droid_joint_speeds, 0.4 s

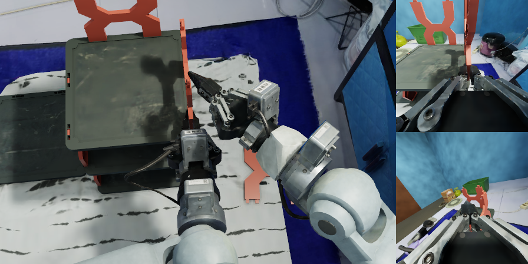R joints -66 68 2 125 36 -21 5, 472 45 507, 78 62 -5, 59 -76 -28, 0. L joints 36 -54 49 -117 -50 1 -77, 476 51 357, 95 -2 -32, -2 -100 1, 6. Camera 109 79 1188, 37 -4 -93, -12 -99 0

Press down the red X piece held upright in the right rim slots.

[0.08, 0.03, -0.05, -0.06, 0.02, 0.01, 0.01, 1.00, 0.00, 0.00, 0.00, 0.00, 0.00, 0.00, 0.00, 1.00]
